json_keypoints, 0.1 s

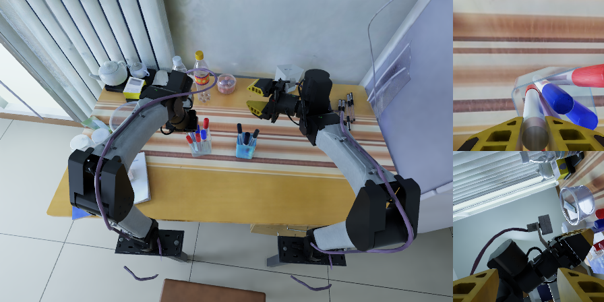R 376 -35 294, 38 91 -18, -32 -5 -95, 43. L 351 161 154, 33 -10 -94, 1 -99 11, 15. Camera -91 18 826, 47 1 -88, 5 -100 1
{"right": {"points": [330.3, -144.2, 316.1, 386.1, -33.7, 324.2, 365.7, -37.1, 264.4]}, "left": {"points": [312.0, 174.0, 266.3, 351.4, 143.9, 155.5, 351.0, 179.1, 151.5]}}

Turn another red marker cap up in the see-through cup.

{"right": {"points": [345.0, -125.5, 312.9, 393.0, -11.2, 320.2, 371.8, -16.2, 260.4]}, "left": {"points": [309.3, 174.8, 312.2, 346.5, 151.7, 199.3, 346.1, 182.8, 197.2]}}
